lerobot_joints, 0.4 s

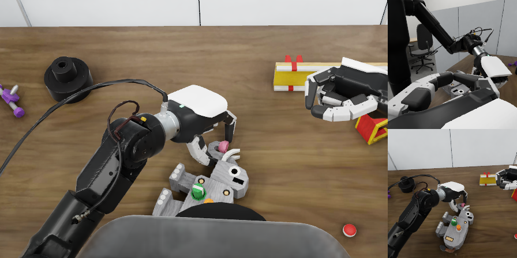R joints -35 -36 21 23 33 3 54, 446 -148 179, -49 87 2, 87 49 -4, 0, tips -5 135 174, -4 152 172, -14 122 115, -33 124 111, -52 127 109. L joints -27 9 -26 6 47 4 -46, 464 -1 29, -22 -32 -92, 79 -61 2, 44, tips 10 110 183, 8 173 178, 17 123 114, 36 124 110, 55 127 108. Camera -5 -6 864, 52 5 -85, 0 -100 -6
{"right_j1.pos": -35.2, "right_j2.pos": -35.7, "right_j3.pos": 20.7, "right_j4.pos": 23.3, "right_j5.pos": 33.1, "right_j6.pos": 3.3, "right_j7.pos": 54.2, "right_grip.pos": 0, "right_thumb_x.pos": -4.7, "right_thumb_y.pos": 135.0, "right_thumb_z.pos": 174.2, "right_index_x.pos": -3.9, "right_index_y.pos": 151.9, "right_index_z.pos": 172.3, "right_middle_x.pos": -14.1, "right_middle_y.pos": 122.2, "right_middle_z.pos": 114.7, "right_ring_x.pos": -33.3, "right_ring_y.pos": 124.1, "right_ring_z.pos": 111.3, "right_little_x.pos": -52.2, "right_little_y.pos": 127.4, "right_little_z.pos": 108.8, "left_j1.pos": -26.6, "left_j2.pos": 9.0, "left_j3.pos": -25.7, "left_j4.pos": 6.0, "left_j5.pos": 46.9, "left_j6.pos": 4.2, "left_j7.pos": -46.5, "left_grip.pos": 41, "left_thumb_x.pos": 9.5, "left_thumb_y.pos": 110.4, "left_thumb_z.pos": 182.5, "left_index_x.pos": 7.8, "left_index_y.pos": 172.9, "left_index_z.pos": 178.1, "left_middle_x.pos": 17.2, "left_middle_y.pos": 123.4, "left_middle_z.pos": 114.3, "left_ring_x.pos": 35.6, "left_ring_y.pos": 123.9, "left_ring_z.pos": 110.3, "left_little_x.pos": 54.9, "left_little_y.pos": 127.1, "left_little_z.pos": 107.5}

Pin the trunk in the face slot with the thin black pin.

{"right_j1.pos": -35.2, "right_j2.pos": -35.9, "right_j3.pos": 21.2, "right_j4.pos": 23.3, "right_j5.pos": 33.6, "right_j6.pos": 3.0, "right_j7.pos": 53.8, "right_grip.pos": 0, "right_thumb_x.pos": -4.7, "right_thumb_y.pos": 134.8, "right_thumb_z.pos": 174.3, "right_index_x.pos": -3.9, "right_index_y.pos": 151.8, "right_index_z.pos": 172.3, "right_middle_x.pos": -14.1, "right_middle_y.pos": 122.2, "right_middle_z.pos": 114.7, "right_ring_x.pos": -33.3, "right_ring_y.pos": 124.1, "right_ring_z.pos": 111.3, "right_little_x.pos": -52.2, "right_little_y.pos": 127.4, "right_little_z.pos": 108.8, "left_j1.pos": -25.9, "left_j2.pos": 9.3, "left_j3.pos": -25.8, "left_j4.pos": 5.0, "left_j5.pos": 46.9, "left_j6.pos": 4.5, "left_j7.pos": -47.2, "left_grip.pos": 26, "left_thumb_x.pos": 9.5, "left_thumb_y.pos": 109.8, "left_thumb_z.pos": 182.6, "left_index_x.pos": 7.8, "left_index_y.pos": 172.7, "left_index_z.pos": 178.0, "left_middle_x.pos": 17.1, "left_middle_y.pos": 123.4, "left_middle_z.pos": 114.3, "left_ring_x.pos": 35.6, "left_ring_y.pos": 123.9, "left_ring_z.pos": 110.3, "left_little_x.pos": 54.9, "left_little_y.pos": 127.1, "left_little_z.pos": 107.5}
